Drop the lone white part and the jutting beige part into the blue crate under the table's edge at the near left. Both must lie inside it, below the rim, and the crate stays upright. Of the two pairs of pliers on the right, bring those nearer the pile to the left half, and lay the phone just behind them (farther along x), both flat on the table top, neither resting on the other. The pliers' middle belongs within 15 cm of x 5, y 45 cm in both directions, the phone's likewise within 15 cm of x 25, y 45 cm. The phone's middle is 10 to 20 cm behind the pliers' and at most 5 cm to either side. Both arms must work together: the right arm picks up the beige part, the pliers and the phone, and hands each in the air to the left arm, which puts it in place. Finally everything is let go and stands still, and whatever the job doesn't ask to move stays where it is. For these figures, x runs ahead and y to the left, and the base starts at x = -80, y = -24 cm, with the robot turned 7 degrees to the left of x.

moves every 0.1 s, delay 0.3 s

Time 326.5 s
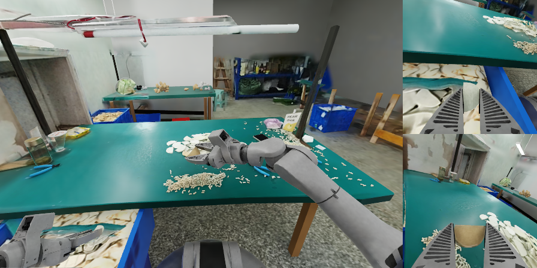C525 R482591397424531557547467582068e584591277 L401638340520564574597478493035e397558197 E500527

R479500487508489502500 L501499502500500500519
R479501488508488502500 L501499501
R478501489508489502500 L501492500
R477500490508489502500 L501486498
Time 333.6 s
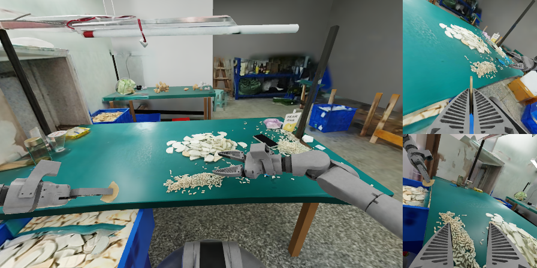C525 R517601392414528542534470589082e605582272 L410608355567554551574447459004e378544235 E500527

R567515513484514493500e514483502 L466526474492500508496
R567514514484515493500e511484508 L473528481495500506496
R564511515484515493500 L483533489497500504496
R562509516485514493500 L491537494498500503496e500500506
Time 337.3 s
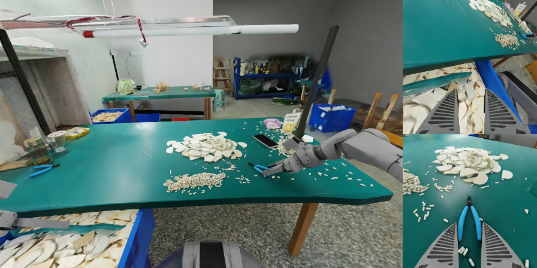C525 R573627410449570550570500571052e610569284 L383620336555572542583456466059e376530232 E500527

hold
R499495500
R500492499
R499484499501500500490 L504498502502501501496
R497476499501499500490 L509495505504502501500
R488474498502496497490 L518491508508505500491
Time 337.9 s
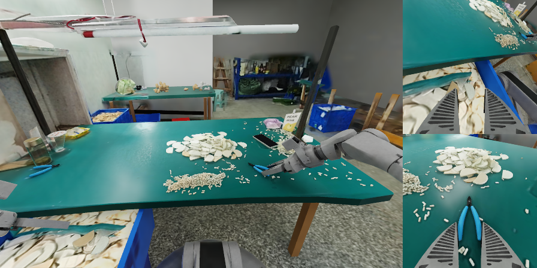C525 R573626410449571550570500571052e611569284 L383620336555572542583456466059e376531232 E500527

R480471498503493496490 L525487512511508501494e501500492
R467475497504489493490 L535482519516510502492e501501491
R459478498505487491490 L542483520518512502495
R447480498507483490490 L548480523520513502494
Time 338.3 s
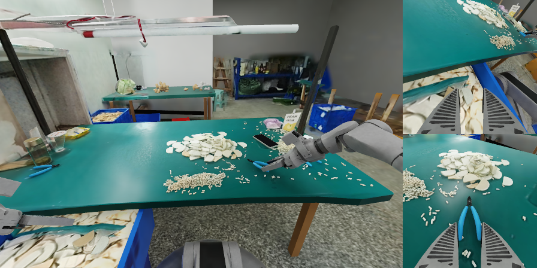C525 R568617408449571549566496575052e612566285 L389615340557568546581461456049e376532229 E500527

R439482498508480490490 L551477528521513503500
R433480498509478491490 L553476531522513505500
R432478499509477492490 L552478533522513506500
R432477497509476493490 L552480534522512506500
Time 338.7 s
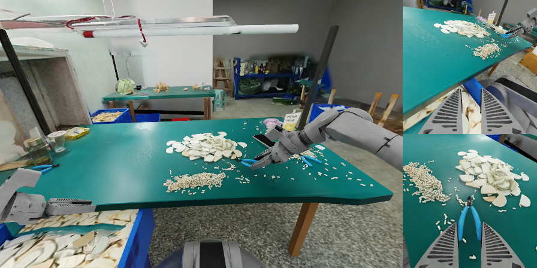C525 R550613406450576542546482587052e610564291 L408608349564557552573479434040e377535227 E500527

R432475496510476493490 L551480535522512507500
R433475495510476494490 L552481536521512508500
R433475494510475495490 L551481538521511509500
R438476494510476496490 L549482538520510510500e501508534
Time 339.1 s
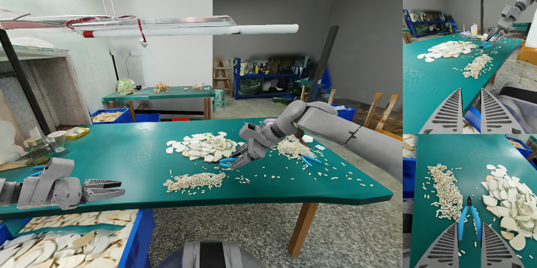C525 R520606403446578533509467594052e602561301 L432601364569545557559510420040e377540234 E500527

R440476493510477497490e480482524 L547483536519510510500e502511535
R450480494508481498490e484481520 L538480534517508508500
R459477498507485500490 L529481530514506507500
R471483497505489500490 L519487521510504505500
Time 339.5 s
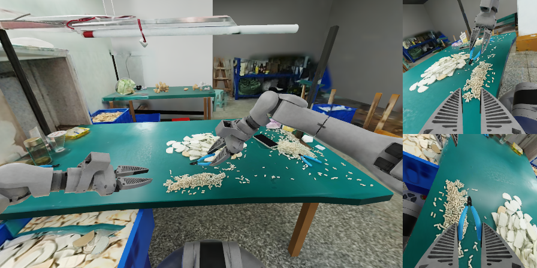C525 R499602399443578524479457588052e594558309 L450600376571541557546534418040e377542244 E500527

R480490496504492500490 L513488516507503504500e504515509
R490495499502496500490e500491504 L506493508504501502500e503514503
R496498499e502492503 L502496504
R499493502
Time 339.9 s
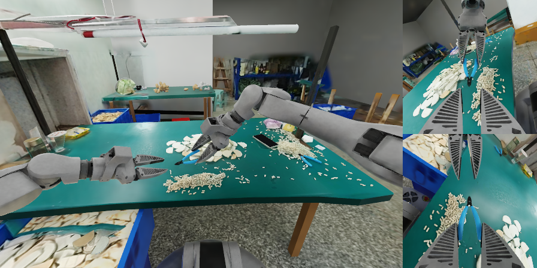C525 R487596397439577520464451580052e589553314 L459595385572538558537549421040e378545253 E500527

R498495501 L499502500
R498496500 L499502501
R498497500 L499502500
R498498500
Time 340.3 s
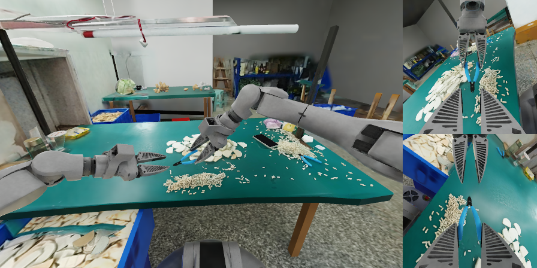C525 R487596398440577520464451579052e589552315 L460594385572537558538549422040e378547253 E500527

R499498500
hold
hold
hold
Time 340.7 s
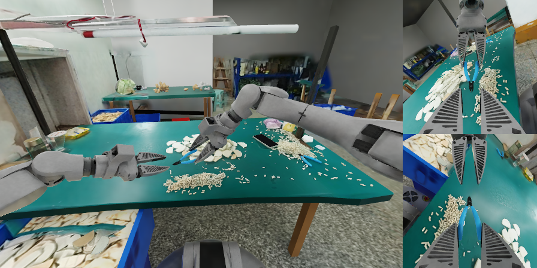C525 R486595397439577520464451579052e589552315 L460595385572537558537550422040e378547254 E500527

L503502503
L507504506
L513506512499499501500
L517506517
L518502517
L515500516
L509500511
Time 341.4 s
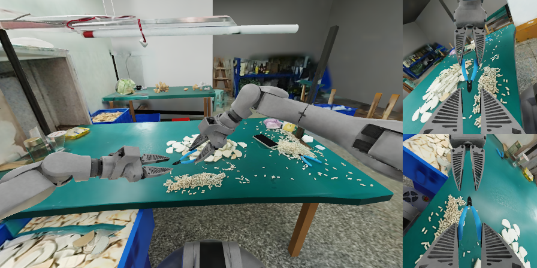C525 R486595397439577520464451579052e589552315 L466599389571540558537549421040e380550258 E500527

L505498507
L502500503500499500460
L500500502500499500460
L501500500500500500482
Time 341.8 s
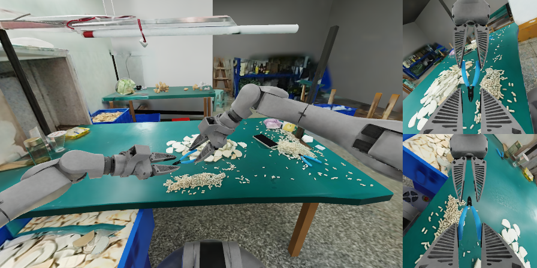C525 R486595397439577520464451579052e589552315 L469599392571539558537550422040e381553262 E500527

L500500500500500500487
L500500500500500500487
L500500500500500500487
hold
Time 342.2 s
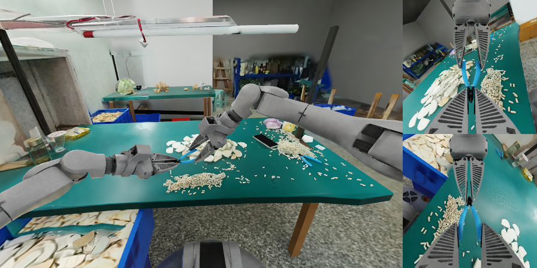C525 R486595398439577520464451579052e589552315 L469600393571539559538549422013e381553262 E500527

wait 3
R500500500500500500534
R500500500500500500534
R500500500500500500525
R499500501500500500505
hold
hold
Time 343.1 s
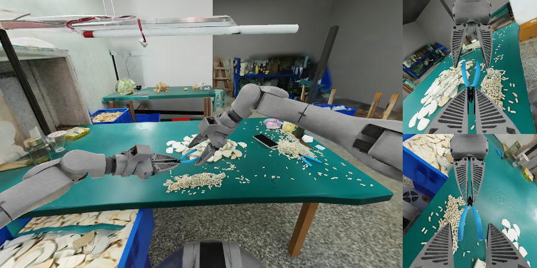C525 R486595397439577520464451579083e589552315 L469600393571539559538550422013e381553262 E500527

hold
R503496499
R506493498
R513488499500501501506 L497499498
R520486500500503501506e520488495 L493497496
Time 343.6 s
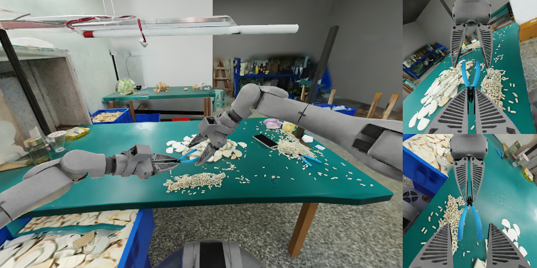C525 R486595397439577520464451579083e590551315 L469600393571539559538550422013e381553262 E500527

R532488504498507503508e528488489 L482498495498496499490
R542488510498510504506 L473499495496493498490
R551495516497515506509 L460508497492488497490
R555502518495518508507 L451512501490484496490
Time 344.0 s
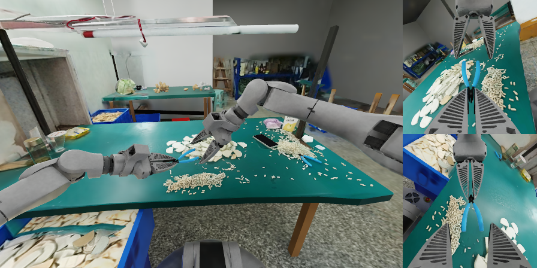C525 R493590396437575520468451581090e596549312 L465597393569538561540550423013e380551259 E500527

R560512521493520509509 L445518504487481495490
R563516524493522509507 L442520506486479494490e500505482
R565520524492524509508 L440519509487478494490e501509486
R565521523492524509505 L441518510487477494490
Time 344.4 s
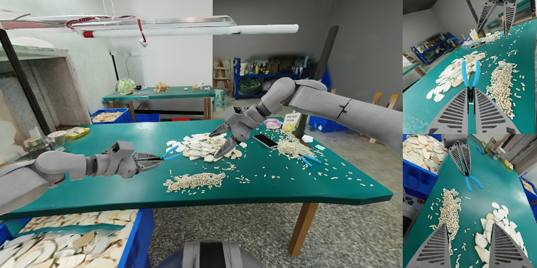C525 R513587404435569531492454588100e607549304 L445599395557542570559538429013e378548252 E500527

R565523523492523508500 L440516511488477494490
R564523523492523508500 L439513512488477494490
R563522522492524508500 L439510513488478494490
R564523521492524507500 L439508514489478494490
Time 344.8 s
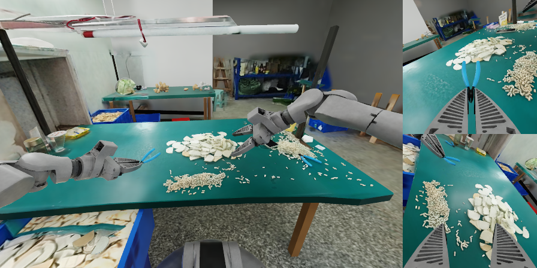C525 R537592414438564545527464589106e614551296 L419606399536552578582521448013e378549250 E500527

R564524521492524507500 L442508515490478494490e505510522
R563524521492524507500 L446508514491480494490e507510527
R562525520493524506500 L460511513493484495490
R560525520493524506500e491512503 L469514511495488496490
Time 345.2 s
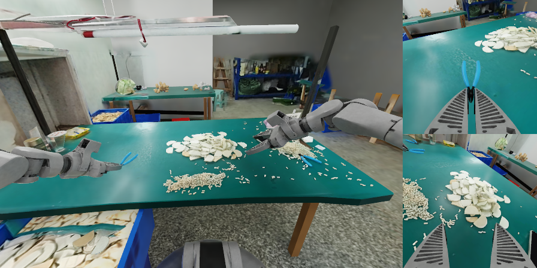C525 R561599424447562557559478578106e616553292 L393612403515563576596508475013e379550255 E500527

R557526518493523507500e488513507 L484517507497493497490
R552530514493522507500 L492519504499497498490
R543524512494518505500 L498517502
R535518510495515504500 L500513502
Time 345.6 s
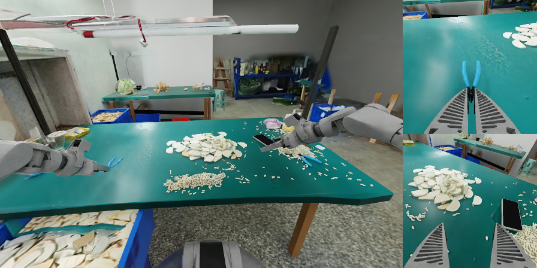C525 R586606434462563568583491555106e614556293 L380619407505569572600501492013e381553262 E500527

R523510509497511503500 L501509501
R516506506498507502500 L501506500
R508503503499504501500 L501502500
R503500501
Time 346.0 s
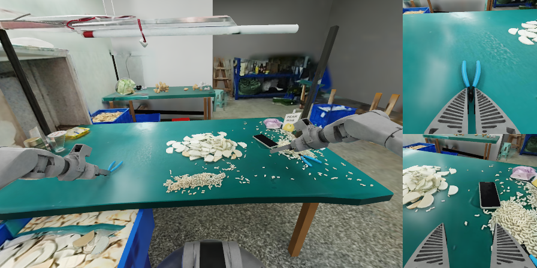C525 R600614438473566571593499536106e610558296 L379625407505569572600500493013e382555264 E500527

hold
R501502499
R501503499
R501502499
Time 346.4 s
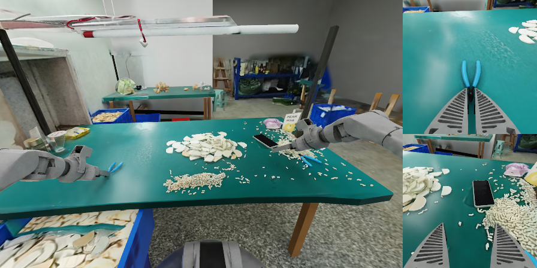C525 R602614439475566571594500533106e609558297 L379626407505569572600500493013e382555264 E500527

R501502499
R501502499
hold
hold
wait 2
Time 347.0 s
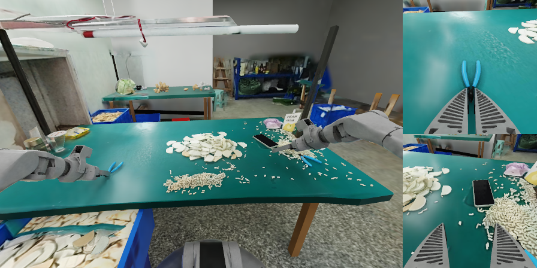C525 R602614439475566571594500533106e609558297 L379626407505569572600500493013e382555264 E500527

L500500500500500500528
L500500500500500500528
L500500500500500500522
hold
hold
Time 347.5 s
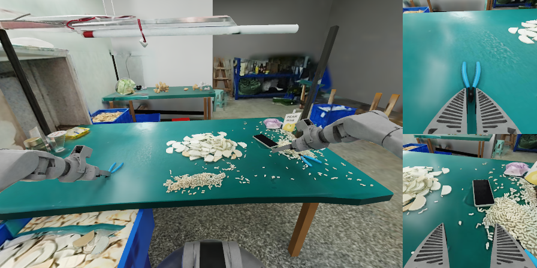C525 R602614439475566571594500533106e609558297 L379626407505569572600500493036e382555264 E500527

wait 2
L499495498
L499490496
L500481491
L501475487
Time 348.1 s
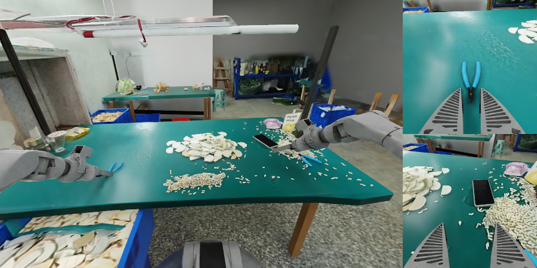C525 R602614439475566571594500533106e609558297 L379625407505569572600500493039e382555263 E500527

L500473485
L501473485
L501480488
L501488492
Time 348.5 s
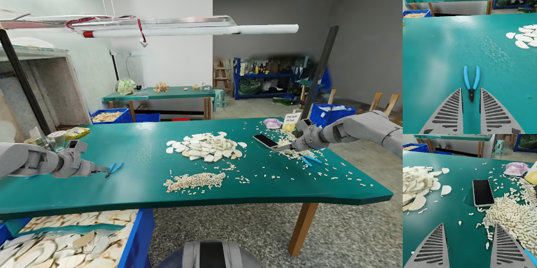C525 R602614439475566571594500533106e609558297 L378614403505568573600500493039e381553260 E500527

L502495495
L502498498e498493498
L502500499e498493498
hold
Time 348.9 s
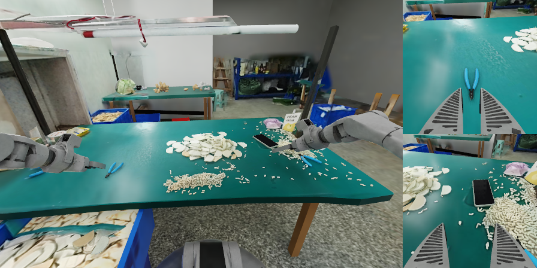C525 R602614439475566571594500533106e609558297 L378609400505569572600500493039e379550257 E500527

hold
hold
hold
hold
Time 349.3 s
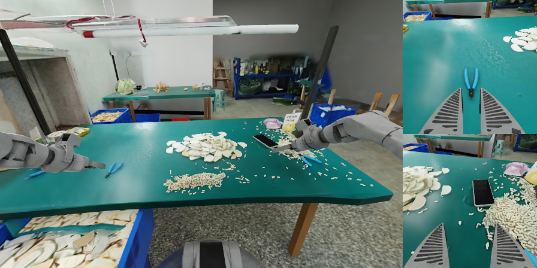C525 R602614439475566571594500533106e609558297 L378609400505569572600500493039e379549257 E500527

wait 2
B506501500
B511501500
B516501500
B519501500
B521501500
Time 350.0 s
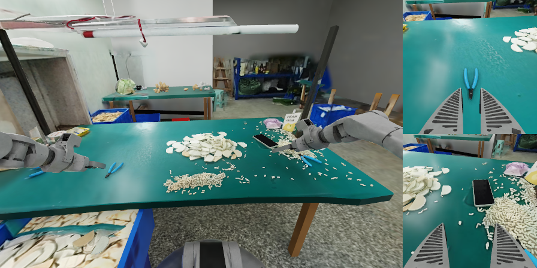C525 R602614440475566571594500533106e609558298 L379609400505569572600500493039e379549258 E500527

B521501500
B522501500
B522501500
B522501500
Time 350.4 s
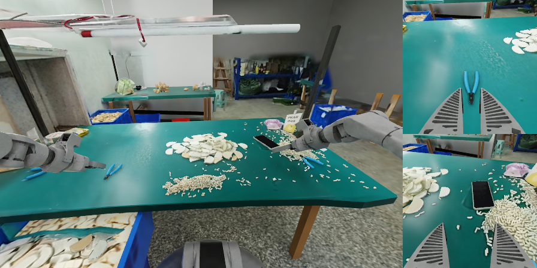C525 R605616441476566571595500532106e610559299 L381610404506569572600500492039e380550261 E500527

B522501500
B522501500
B522501500
B522501500
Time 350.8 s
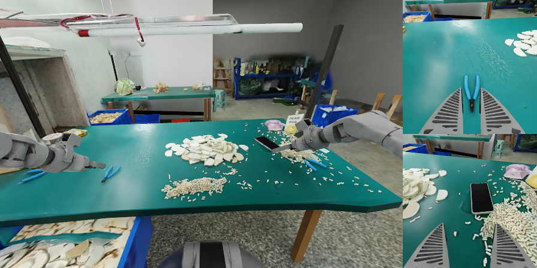C526 R605615437476566571595500532106e611559295 L381610399505569572600500492039e381550256 E500527

B522501500
B522501500
B521500500
B521500500
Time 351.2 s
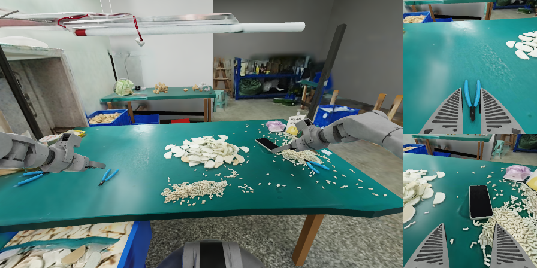C525 R603610439476566571595500532106e608554297 L379605402506569572600500492039e378545259 E500527

B521500500
B522500500
B522500500
B522500500
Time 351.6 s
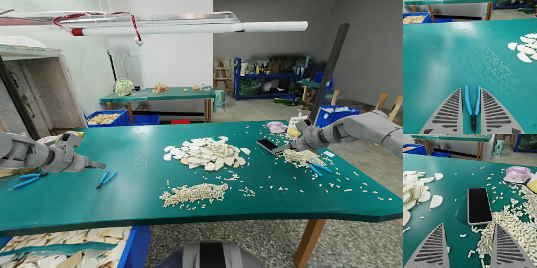C525 R609613438476566571595500531106e613557296 L385608402506569572600500491039e383548260 E500527

B522500500
B522500500
B522500500
B522500500
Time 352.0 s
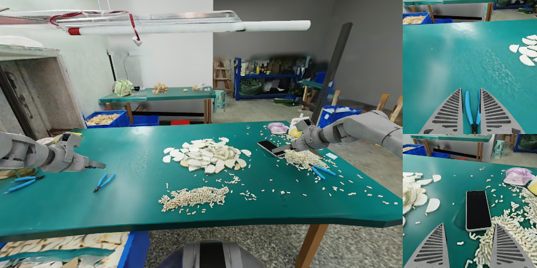C525 R605615441476566571595500532106e609558299 L381609405506569572600500492039e379550262 E500527

B522500500
B522500500
B522500500
B522500500
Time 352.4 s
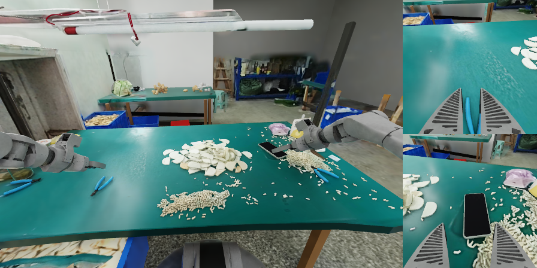C525 R605617441476566571595500532106e610560299 L381611404506569572600500492039e380551262 E500527

B522500500
B522499500
B522499500
B517499500
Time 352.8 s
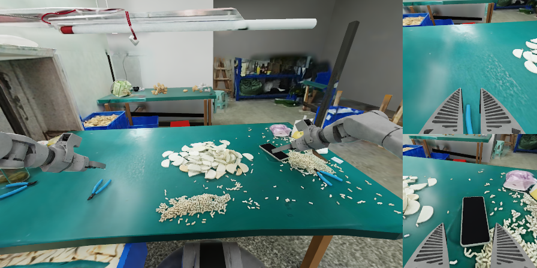C525 R605614441476566571595500531106e609558299 L380609405506569572600500492039e379549262 E500527

B512499500
B507499500
hold
hold
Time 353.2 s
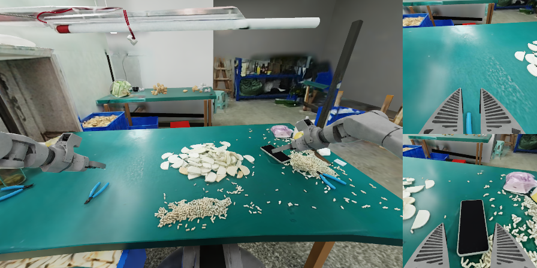C525 R602614445476566571595500532106e607557303 L378608407505569572600500492039e377549264 E500527

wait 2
R500503502
R500507504
R499513508
R499518512
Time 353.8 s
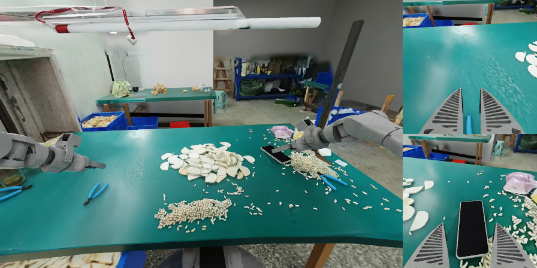C525 R602614444476566571595501532106e607558303 L378608406505569572600500492039e377549263 E500527

R498518513500498500500
R496516513
R496509511
R495506508
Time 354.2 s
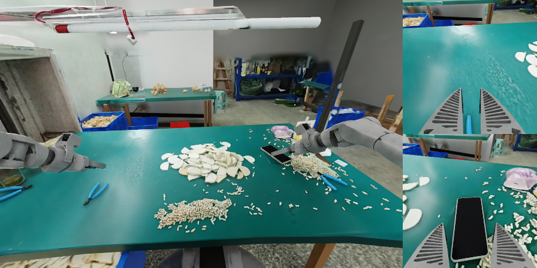C525 R603622447476567570595501532106e602559306 L378608406505569572600500492039e377549263 E500527

R497504505
R497502504
R498500502501499499460
R498499501501499499460
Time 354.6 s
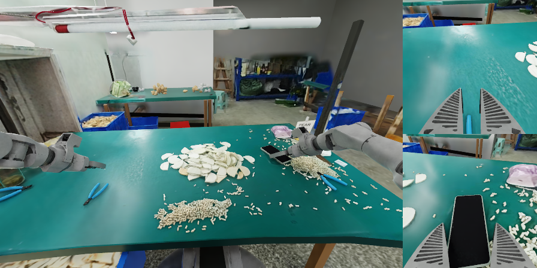C525 R602626450475566571595501532106e597559310 L378608406505569572600500492039e377549263 E500527

R498500500500499499472
R500500500500500499480
R501500500500500499480
R501500500500500500480
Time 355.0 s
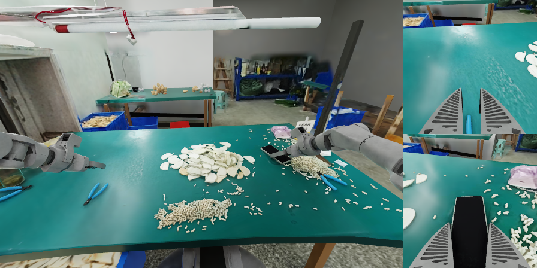C525 R601626451475566571594501533081e597559311 L378608406505569572600500492039e377549263 E500527

R501501499
hold
hold
hold
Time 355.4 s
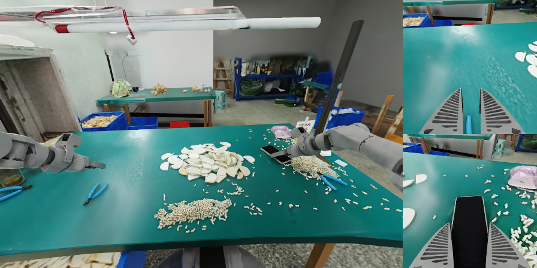C525 R601626451475566571594500533081e597559311 L378608406505569572600500492039e377549263 E500527

R500496499
R501492499
R500482498
R499473498
R491470497501496500490 Le497491498
R483469495502492499490 Le497489498
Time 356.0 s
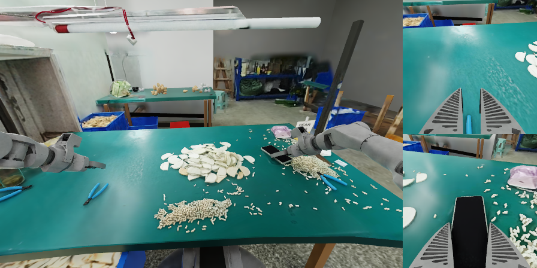C525 R602624450475567571594500533081e599558310 L378608406505569572600500492039e377548263 E500527

R468469495504487498490 L502498500501501502520
R459474493505484497490 L511497501502504502520
R447479493506479496490 L521493504503508503529
R439484492507476495490 L529491505504512504521
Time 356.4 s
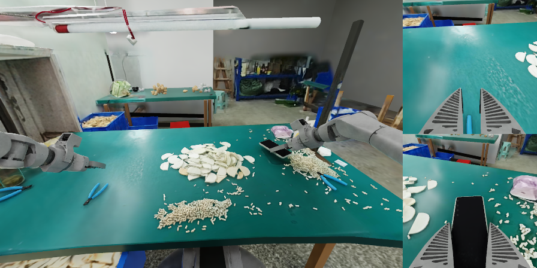C525 R592611447467565569589497545081e604556307 L379608406506569573600501491052e377546263 E500527

R433484492508476495490 L541488506506517505529
R431483493509476495490 L549487507508519506521
R429484491509476495490 L555487508508522507523
R428483491509476495490e482503513 L559487508508523506515
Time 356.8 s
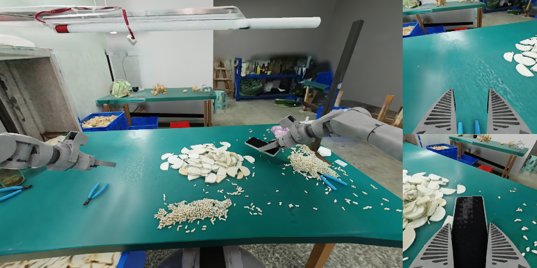C525 R569607443451562561570486570081e604556307 L393604409516564575596508472089e376543262 E500527

R428484491508476495490e478502516 L558482510510523506507e501500511
R427485490508477496490 L558480511510524506500e503505515
R429485490508478494490 L561481511510524504500
R429483489509478494490 L557477514511523504500
